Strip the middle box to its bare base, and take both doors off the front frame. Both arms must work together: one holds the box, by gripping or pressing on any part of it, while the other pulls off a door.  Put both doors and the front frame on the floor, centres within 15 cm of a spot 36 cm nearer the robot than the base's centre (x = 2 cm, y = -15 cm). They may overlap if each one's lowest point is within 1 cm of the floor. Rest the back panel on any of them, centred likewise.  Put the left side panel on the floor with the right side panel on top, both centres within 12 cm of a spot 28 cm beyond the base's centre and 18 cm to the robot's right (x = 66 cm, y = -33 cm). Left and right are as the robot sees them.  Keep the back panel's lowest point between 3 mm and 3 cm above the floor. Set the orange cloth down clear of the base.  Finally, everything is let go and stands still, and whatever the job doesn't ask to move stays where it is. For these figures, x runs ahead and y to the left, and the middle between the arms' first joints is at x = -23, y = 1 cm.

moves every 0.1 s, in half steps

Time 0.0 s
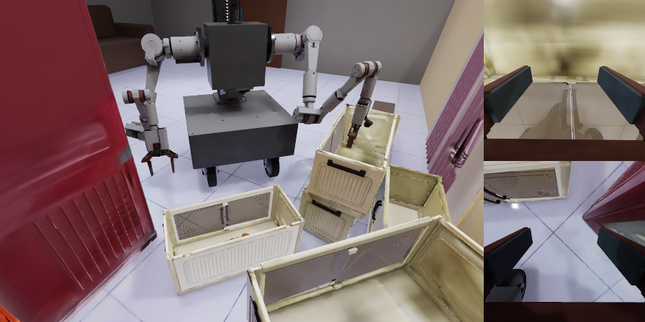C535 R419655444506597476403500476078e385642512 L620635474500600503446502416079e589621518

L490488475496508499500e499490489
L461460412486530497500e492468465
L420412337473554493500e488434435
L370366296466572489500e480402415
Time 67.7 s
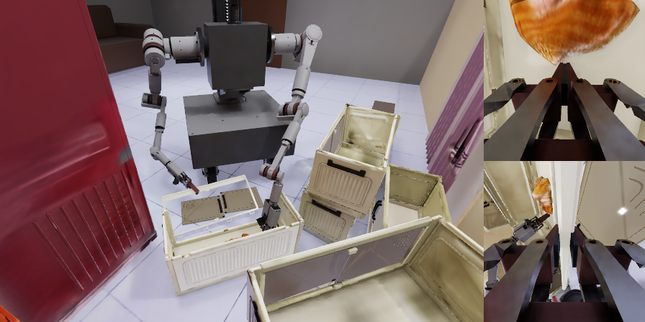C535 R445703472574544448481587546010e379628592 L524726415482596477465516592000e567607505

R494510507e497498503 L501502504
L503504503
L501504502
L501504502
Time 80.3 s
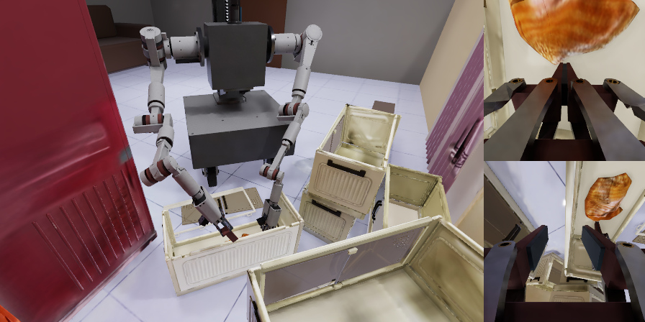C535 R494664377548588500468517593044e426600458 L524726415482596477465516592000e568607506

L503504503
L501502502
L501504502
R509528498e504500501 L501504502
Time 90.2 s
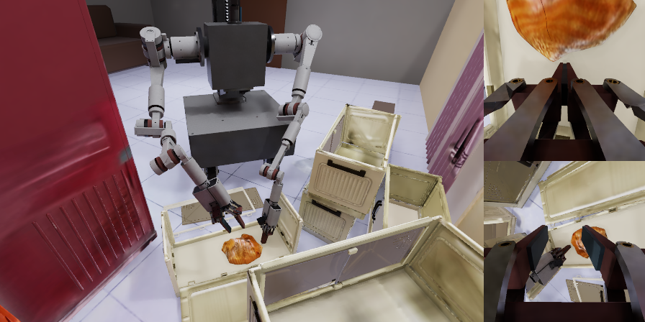C535 R497662381547588493412547499044e422610464 L525726416483596478465515592000e568607505

R498500500496492501500
hold
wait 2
R495528497496500507500e499506506
R480592491484500523500e496524517
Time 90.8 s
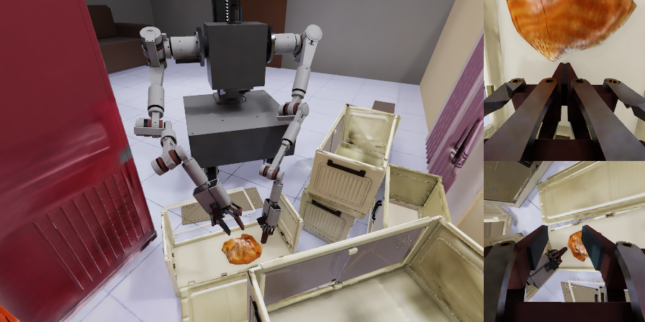C535 R496665379543590489410543495044e422611465 L525726416483596478465515592000e568607505

R462658488474496539500e490542532
R447696497467488549500e488550540
R444686502463480548500e484552546
R455650513468478537500e485546542
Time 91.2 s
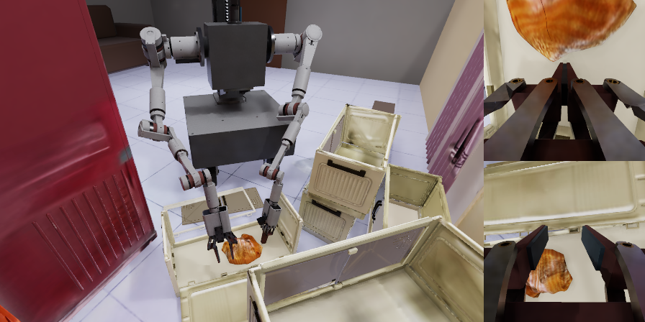C535 R485702377515593467402509480044e419619472 L525726416483596478465515592000e568607505

R472592513480484524500e489530528
R487536509494494509500e496510509
R497508503
hold
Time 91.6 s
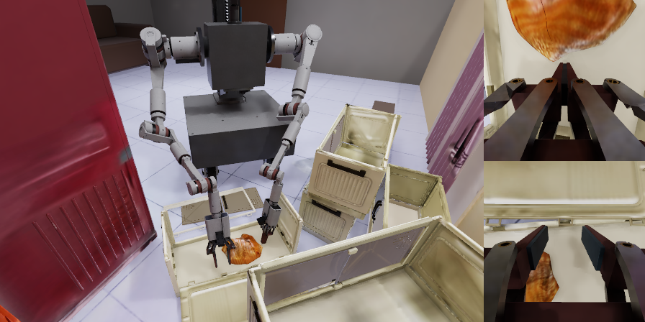C535 R483711379510592463403500474044e418623475 L525726416483596478465515592000e568607505

hold
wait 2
R501514494e512494495
R504540483e532484489
R503558480e547476487
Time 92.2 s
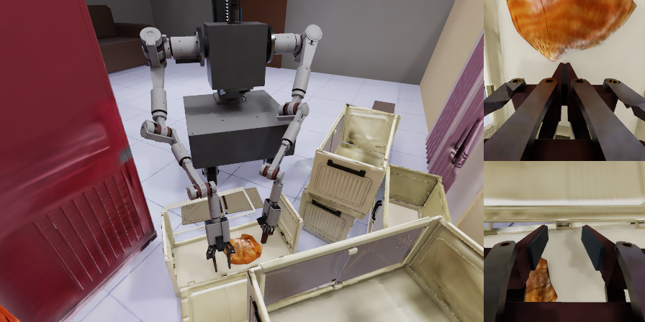C535 R483717377510592462403500475044e421622474 L525726416483596478465515592000e568607505

R503546486e540480489
R501520496e520488495
hold
hold
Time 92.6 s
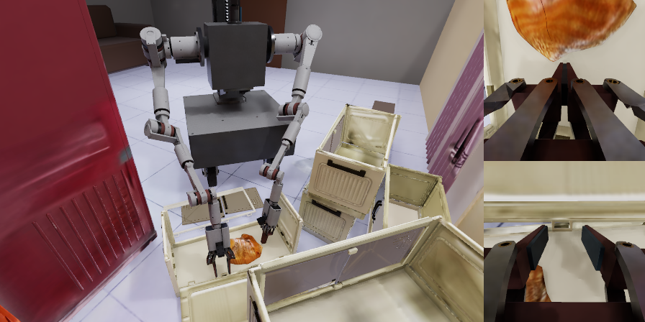C535 R483721376510592463403500475044e425620473 L525726416483596478465515592000e568607505

hold
hold
R500500500500498500460
R500500500500498500460
R500500500500500500468
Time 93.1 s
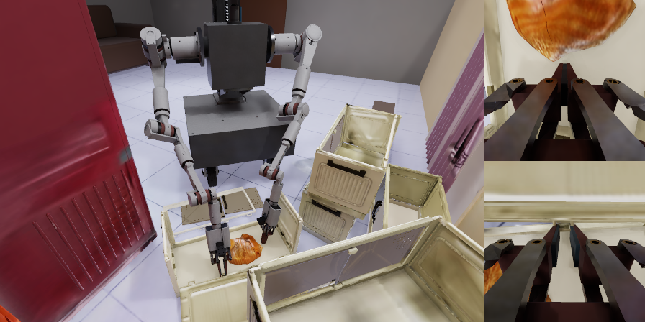C535 R483721376510592463403500474007e425620473 L525726416483596478465515592000e568607505

R500500500500500500487
hold
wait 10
R500492498e493504502
R497470495492498498500e473516510
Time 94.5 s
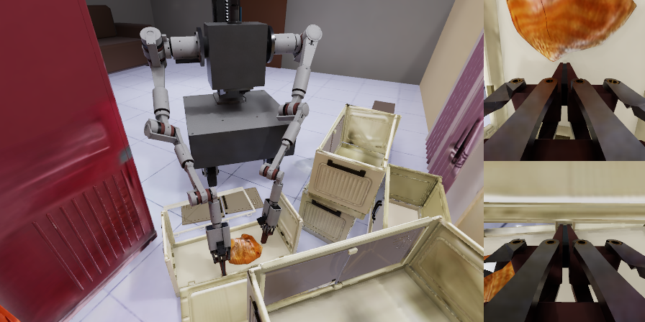C535 R484718375511592461404500473000e424620474 L525726416483596478465515592000e568607505

R495454495488498497500e452530519
R490464498490498498500e459522514
R494486500e480510507
R496498501
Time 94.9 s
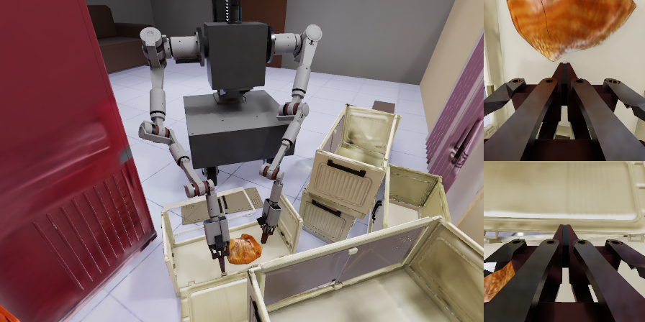C535 R483712374513589456404501472000e417624476 L525726416483596478465515592000e568607505

hold
hold
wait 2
R500502492498498500500e502498499
R496508468493494496500e499498496
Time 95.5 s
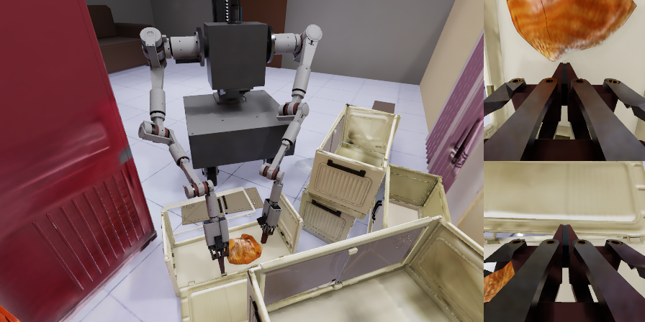C535 R483713372515588455404501470000e417624476 L525726416483596478465515592000e568607505

R488512441486490490500e495496495
R474512425480492491500e491496494
R460510424477494492500e491496494
R457508435478496497500e491498496
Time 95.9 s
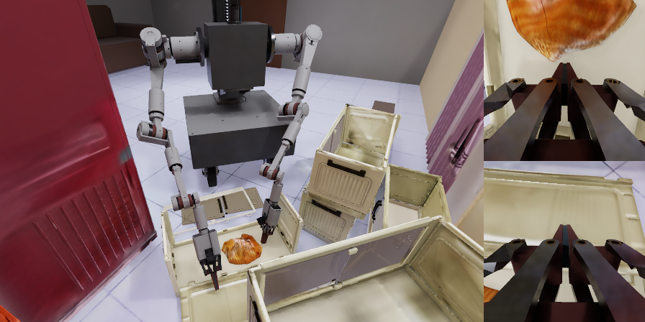C535 R477715358523579443407501464000e416623475 L525726416483596478465515592000e568607505

R465504458486500498500e495498497
R485502486e499498498
hold
hold
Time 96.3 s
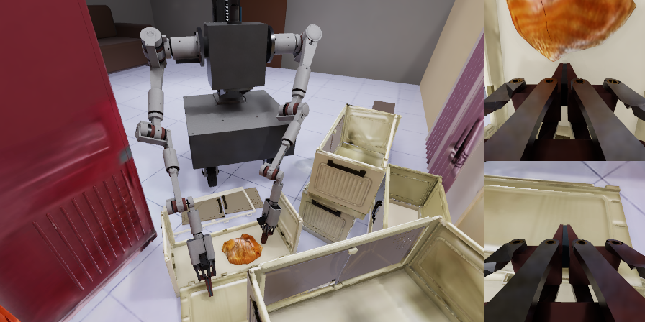C535 R474716354523577440407500464000e415623475 L525726416483596478465515592000e568607505

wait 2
L499496498e500498498
L497490495e499494496
L498488493e499494496
L499494496e499496498
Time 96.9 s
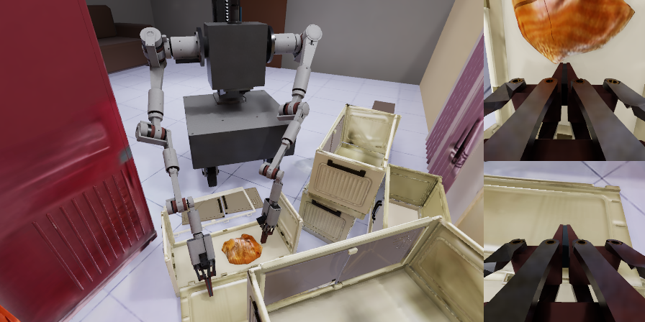C535 R474716354523577440407500464000e415623475 L524725415483596478465515592000e568606505

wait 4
R500502500 L501504502
R500504498 L501506504
L501504502
R500502500 L501504502
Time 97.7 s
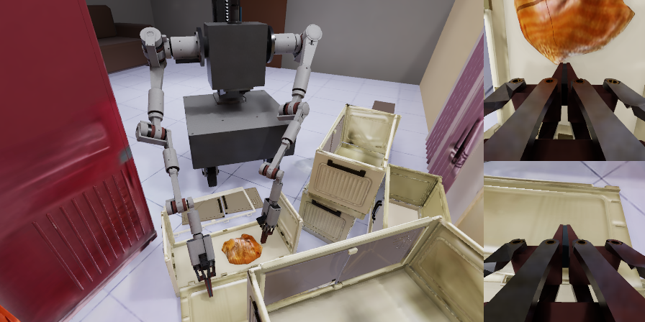C535 R474716354523577440407500464000e415623475 L524724414483596478465515592000e568606505

R500504500 L501506502
R500504500 L501504502
R500504500 L501502502
L501504502
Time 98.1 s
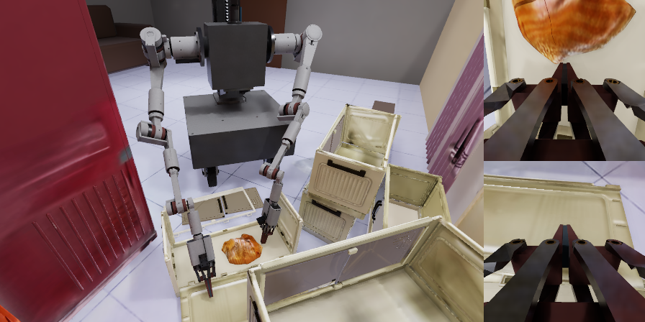C535 R474717354523577440407500464000e416623474 L524725415483596478465515592000e568607505

R500502498 L501506502
L501504502
R500504500 L501504502
R500506500
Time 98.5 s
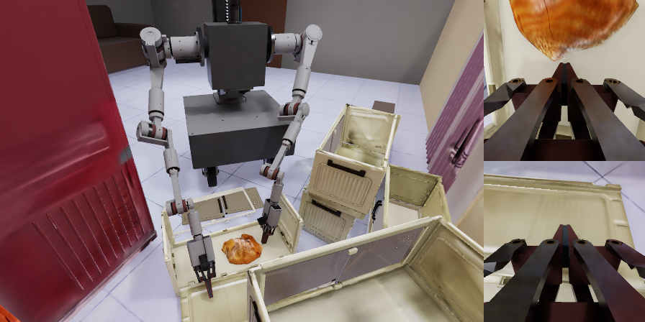C535 R474718354523577440407500464000e416623474 L525726415483596478464515592000e568607505

hold
R500502498 L500502502
R500504498 L501504502
L501504502
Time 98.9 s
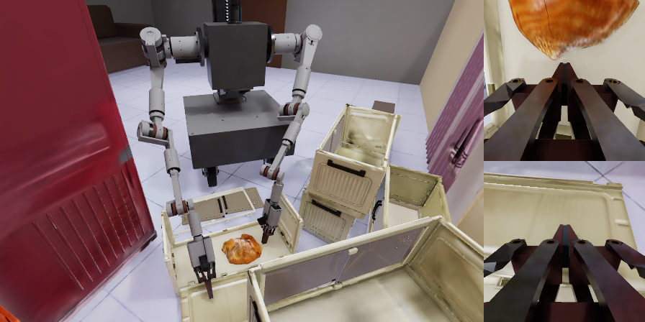C535 R474718354523577440407500464000e417622474 L525726415483596478465515592000e568607505

R500502500 L500504502
R500504498 L501504502
hold
R500502500 L500504502
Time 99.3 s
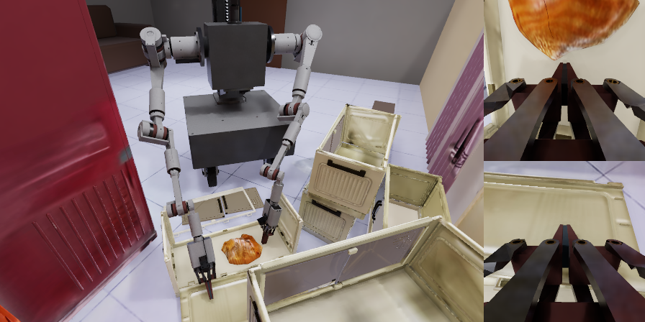C535 R474719353523577440407500464000e418622473 L525726415483596477465515592000e568607505

R500504500 L501506502
L501504502
hold
L499502504
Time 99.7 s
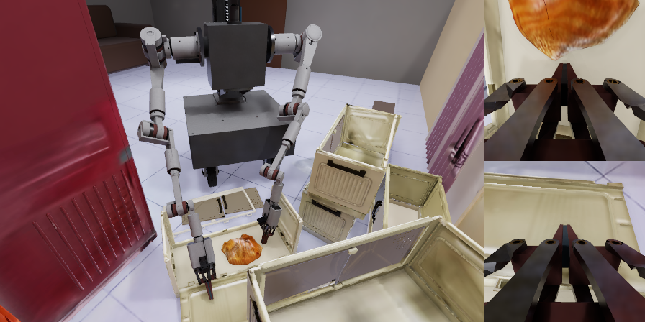C535 R474719353523576440407500464000e418621473 L525726415483596477465516592000e568607505

L500502502
L501504502
hold
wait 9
R500502500
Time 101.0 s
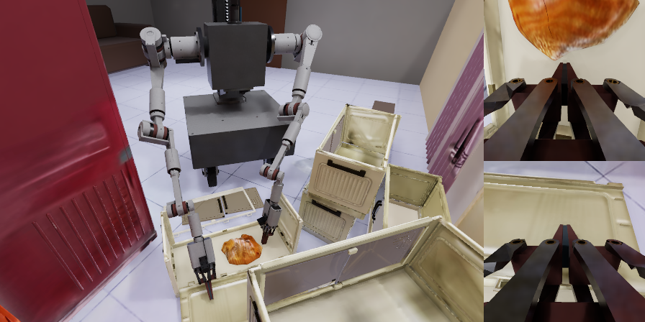C535 R474719353523576440407500464000e418621473 L525726415483596477465516592000e568607505

L501502502
R500502500 L501502502
R501502502 L500504502
R505502505 L500504502
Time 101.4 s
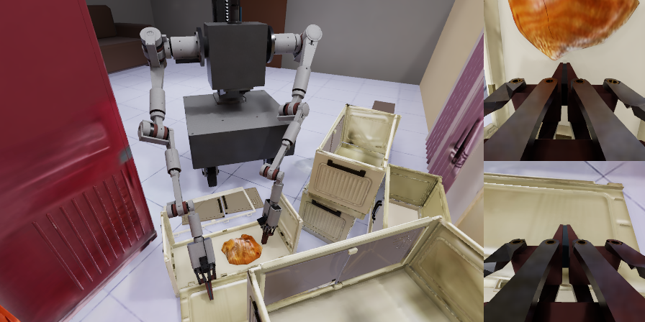C535 R474719353523576440407500464000e418621473 L525726415483596477465516592000e568607505

R503500505
R503500505
R505500505
R505500505 L501502504
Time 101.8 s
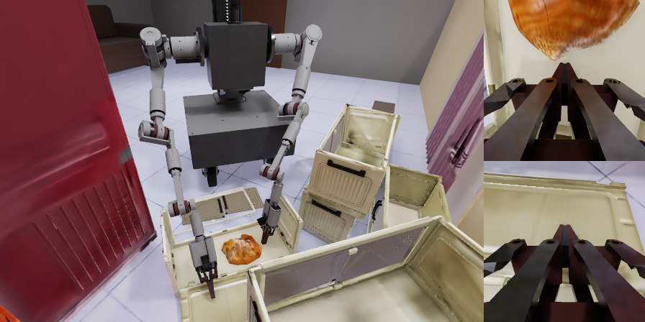C535 R476718354523576440407500464000e418622474 L525726415483596477465516592000e567607505

R503500503 L501502502
R503502505 L501504502
R503500505
R503500505
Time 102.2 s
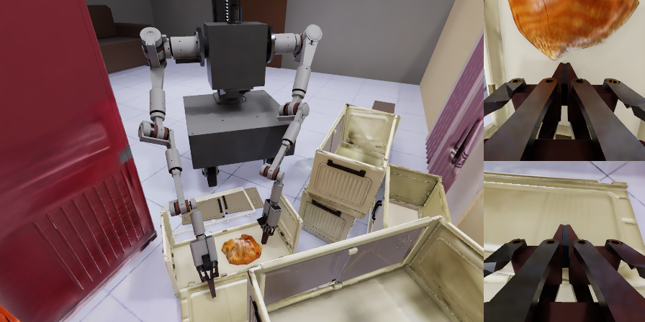C535 R476718355523576440407500464000e418623475 L525726415483596477465516592000e568607505

R503500503
R503500503
R503500505
R503500505
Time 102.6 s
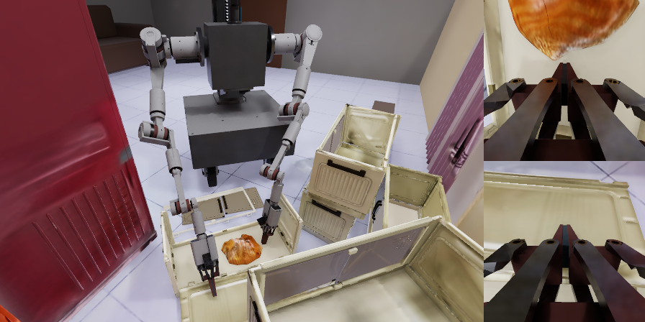C535 R477718355523576440407500464000e417623475 L525726415483596477465516592000e568607505

L499502504
R503500503 L499502504
R503502503 L501504502
R503502503
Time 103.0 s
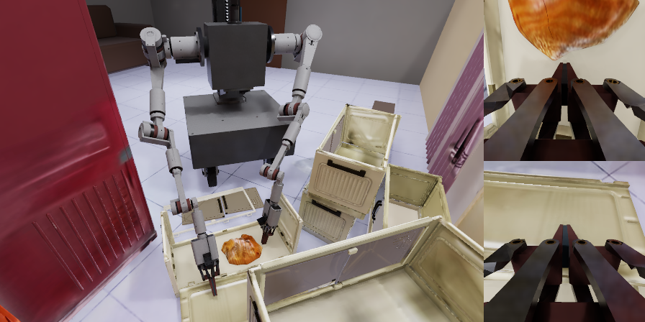C535 R477718356523576440407500464000e417623476 L525726415483596477465516592000e568607505

R503500505
R501500502
hold
hold
